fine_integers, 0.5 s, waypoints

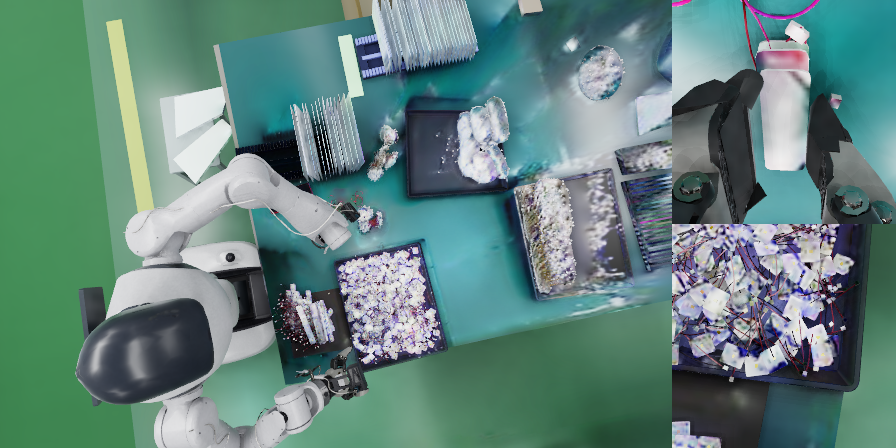R 453 -238 212, 79 13 -61, 16 -99 0, 121. L 444 189 20, -2 4 -100, 50 -86 -4, 17. Camera 440 71 1373, 2 12 -99, 98 -19 0
45300,-23760,21206,-27407,-2267,-13594,12060,44364,18930,2013,-29952,-8042,148,1671

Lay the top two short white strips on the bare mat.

45300,-23760,21206,-27407,-2267,-13593,12060,44321,18840,4327,-29976,-8079,175,1011
